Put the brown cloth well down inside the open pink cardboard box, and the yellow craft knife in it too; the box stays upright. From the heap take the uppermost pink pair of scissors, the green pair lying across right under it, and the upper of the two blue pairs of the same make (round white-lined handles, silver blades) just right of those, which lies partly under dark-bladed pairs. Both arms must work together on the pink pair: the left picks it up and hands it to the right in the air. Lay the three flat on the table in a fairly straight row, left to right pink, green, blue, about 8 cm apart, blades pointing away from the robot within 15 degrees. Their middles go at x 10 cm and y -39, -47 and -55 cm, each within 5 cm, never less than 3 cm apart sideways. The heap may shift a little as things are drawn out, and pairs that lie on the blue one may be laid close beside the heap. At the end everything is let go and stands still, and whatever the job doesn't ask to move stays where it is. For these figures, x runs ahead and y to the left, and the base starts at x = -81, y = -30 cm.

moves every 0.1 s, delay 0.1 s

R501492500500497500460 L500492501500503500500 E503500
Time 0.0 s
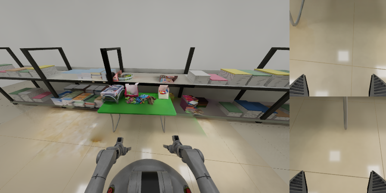C533 R559711351498585553600501501119e551610228 L448715347501586551600499501119e437610228 E500533

R503485500500494500460 L501484501501506500500
R507467499501488500460 L501465502502512500500
R509454498502483500460 L501452501502517500500
R513445498502479499468 L499442503503520500500
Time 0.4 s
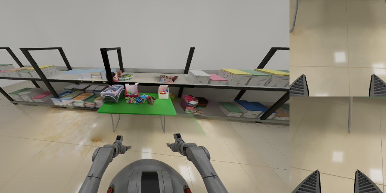C533 R561702351491584553599502512055e559610227 L449706348508585552599498489119e430608228 E500533

R515442497501478498492 L499439503503521501500
R520440498502478498500 L500438502503522501500
R520439498502478498500 L502438502503522501500
R522441496501478498500 L505439501502519502500
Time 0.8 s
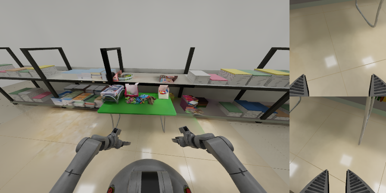C533 R565678350475583550591502542033e584606227 L451682348524583550592498460119e410600230 E500533

R522442495501478498500 L511442499501517503500
R524443494501479498500 L519445496500514503500
R524444492501480498500 L524447493499512503500
R526446490501480499500 L530450489497510504500
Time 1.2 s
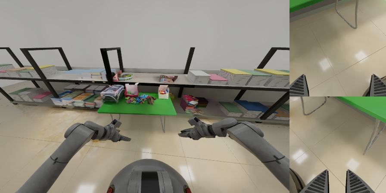C533 R572655348462582542575500566033e607594231 L458660347533583544581499441119e396590239 E500533

R517470492500488499500 L517465493498506505500e457430547
R518471492499489499500 L525455486496506507500e466428560
R516463491499487500500 L533444481495507508500e476426573
R521460493500486499500e526459507 L540434477494507509500e486423585
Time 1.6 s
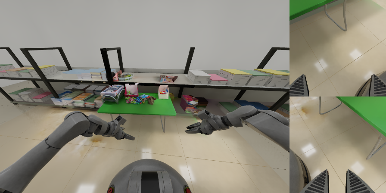C533 R580639345454582534560500580033e619582234 L468652344536584540576498435119e388577251 E500533

R514474493500490499500e521464503 L539430476493507510500e493420588
R512486495500494498500 L536427476493507511500e500417589
R504495495499497500500 L522434481494505511500e502421576
R500497498 L509442487496502511500e503428561
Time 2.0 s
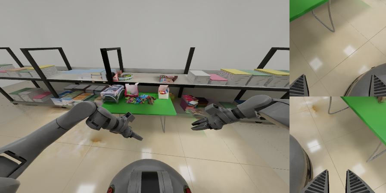C533 R585629343452583529550499586033e625571236 L483641338538587532570496429119e386565268 E500533

Re505490499 L496456497498500509500e501444541
Re504490499 L490469507501499506500e500464521
R502502499 L494482513504499502500
L499496504
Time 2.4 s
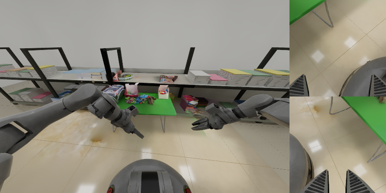C533 R585628343451582528550500587033e626569235 L484629335531591529569500428119e387549281 E500533

hold
hold
hold
hold
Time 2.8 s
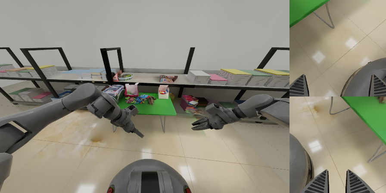C533 R585628343451582528550500587033e626569236 L484629336531590530569500428119e387549281 E500533

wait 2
B505501499
B510502499
B515503499
B519504500
B521505500
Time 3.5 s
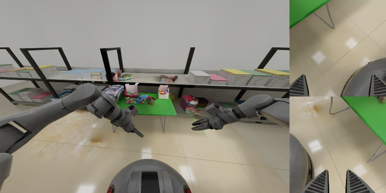C533 R585629344451582528550500587033e626569236 L484629336531590530569500428119e386549281 E500533

B522506500
B522507500
B522507500
B522507500
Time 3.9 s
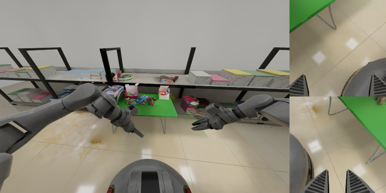C533 R586626347451582528549500587033e628566240 L485626339531590530570500428119e388546283 E500533

B522506499
B522506499
B522506500
B522506500
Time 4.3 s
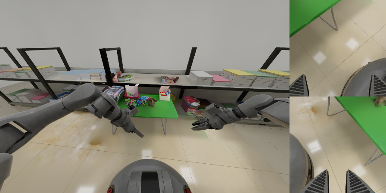C532 R583627347451582528550500587033e625567239 L482627339531590530569500428119e385547284 E500533

B522506500
B522506499
B522507499
B522507499
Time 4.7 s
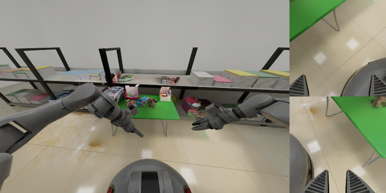C533 R589627347451582528550500587033e630567239 L488627339531590530569500428119e390547284 E500533

B522507500
B522506500
B522506499
B522506499
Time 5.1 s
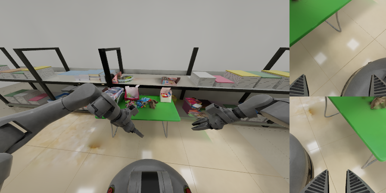C533 R583625350451582529550500586033e624565242 L482625344531590530569500427119e384546289 E500533

B522506500
B522506500
B522507499
B522507499
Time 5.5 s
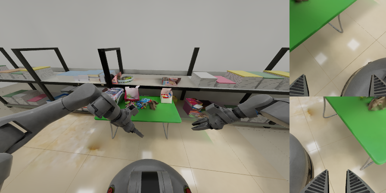C533 R591625349451582528549500587033e633565242 L489625341530590530570500428119e393545285 E500533

B522507500
B522506500
B522506499
B522506499
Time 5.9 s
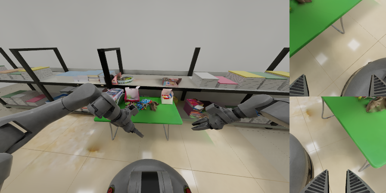C532 R588627348451582528549500587033e630567241 L487627340531590530570500428119e390548284 E500533

B522506499
B522507500
B522507500
B522507500
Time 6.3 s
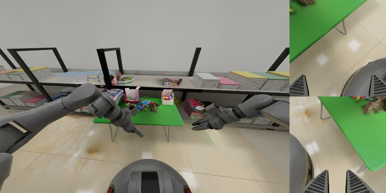C533 R588628346451582529550500586033e629568238 L487628339531590530569500427119e390548285 E500533

B522506499
B522506499
B522506499
B522506499
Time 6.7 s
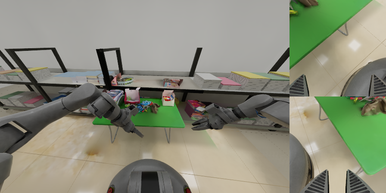C533 R586628345451582529551500586033e626568237 L484628338531590530569500427119e387549284 E500533

B522506500
B522506500
B522506499
B522507499
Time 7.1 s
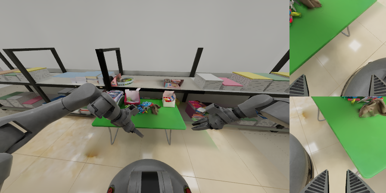C533 R587628351451582529550500587033e628568244 L485628344531590530569500428119e388548290 E500533

B522507499
B522507499
B522507500
B522506500
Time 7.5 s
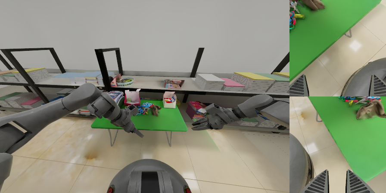C532 R587625347451582529550500587033e628565239 L486625340531590530569500428119e389546286 E500533

B522506499
B522506499
B522506500
B522506500
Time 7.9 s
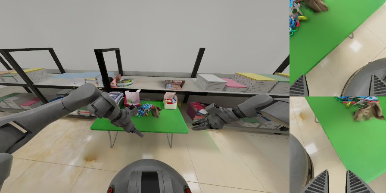C532 R590626345450582527548500588033e634566239 L489626336530590531571500429119e393546279 E500533

B522506499
B522507499
B522507500
B522507500
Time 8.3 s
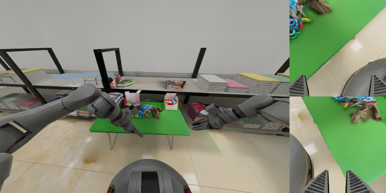C532 R587627348451582528550500587033e628567240 L486627340531590530569500428119e388547286 E500533

B522506499
B522506499
B522506500
B522506500
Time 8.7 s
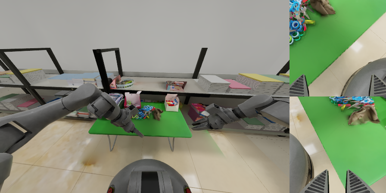C533 R587629342451582529550500587033e628569234 L486629335531590530569500428119e389549280 E500533

B522507499
B522507499
B522507499
B522506499
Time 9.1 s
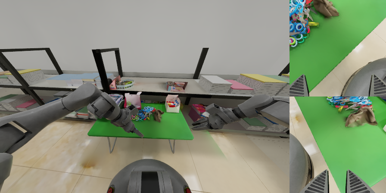C533 R588624349451582528550500587033e629564242 L487624342531590530569500428119e389545287 E500533

B522506500
B522506500
B522506499
B522506500
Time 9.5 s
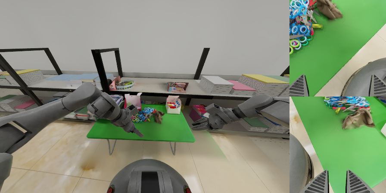C533 R586628346451582529550500586033e626568238 L484628339531590530569500427119e387548284 E500533

B522506500
B522507499
B522507499
B522507499
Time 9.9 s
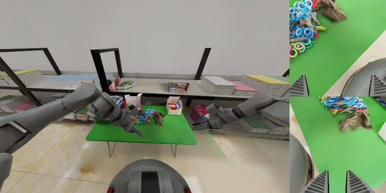C533 R590628344451582529551500586033e630568236 L489628339531590529568500427119e391549285 E500533

B522507499
B522506499
B522506500
B522506500
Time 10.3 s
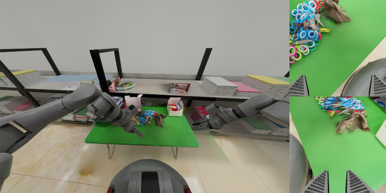C533 R589628346451582528550500587033e630568239 L487628339531590530569500428119e390548284 E500533

B522506499
B522506499
B522506500
B522507500
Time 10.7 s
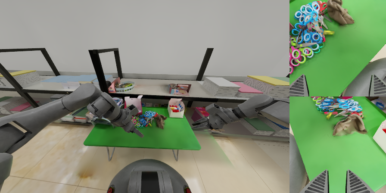C532 R586627347451582529550500586033e627568239 L485628340531590530569500428119e388548285 E500533

B522507499
B521507499
B522506499
B522506500
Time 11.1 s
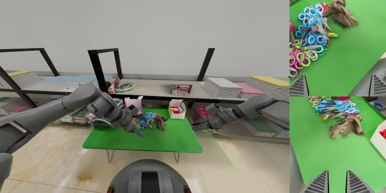C533 R592625342451582529550500586033e632565235 L490625336531590530569500427119e393546281 E500533

B522506500
B522506499
B522506499
B522507499
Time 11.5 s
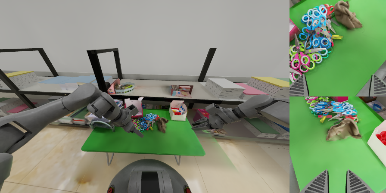C533 R584631346451582529550500587033e625571238 L483631339531590530569500428119e385552284 E500533

B522507500
B522507500
B522506499
B522506499
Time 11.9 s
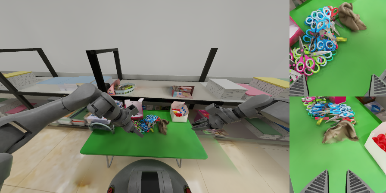C533 R589626346451582529550500587033e630567238 L487627339531590530569500428119e390547284 E500533

B522506499
B522506499
B517505500
B512504500
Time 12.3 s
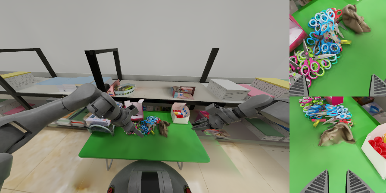C533 R586631351451582528549500587033e628572244 L485631344531590530570500428119e388552288 E500533

B507503500
B504503500
hold
hold
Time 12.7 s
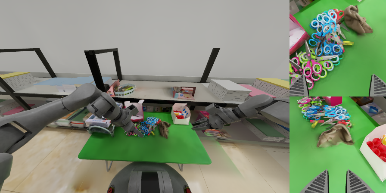C533 R586631351451582528549500587033e628572243 L485631343531590530570500428119e388552288 E500533

hold
L504502501500505502460
L507504503500510503460
L516507508501521506460
L523511510501530509460e525455546
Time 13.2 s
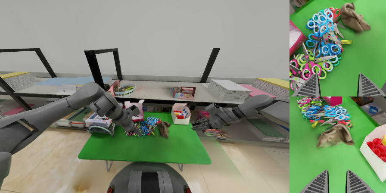C532 R587628346451582529551500586033e628568238 L488631340531592526561502420070e391548291 E500533

L525505518502536511468e533443551
L527503523503541512493e543438550
L529508522503547514500e556433551
L531511522503553516500e570429551
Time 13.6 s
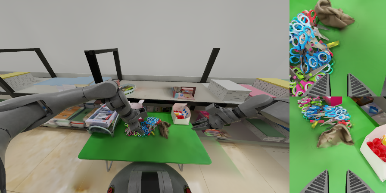C532 R587628346451582529551500586033e628568238 L497637342530594515531506405033e401536304 E500533

L531512523504559519500e583430548
L527513524504563521500e593437542
L523514524505565523500e598449534
L519515524505563524500e599465524
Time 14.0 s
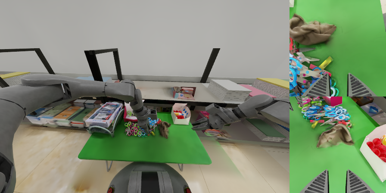C532 R587628346451582529551500586033e628568238 L510642346525597503480508402033e421523316 E500533

L518512521505552520500e586481514
L523508515503538513500
L519505508501523506500
L513504504501514504500
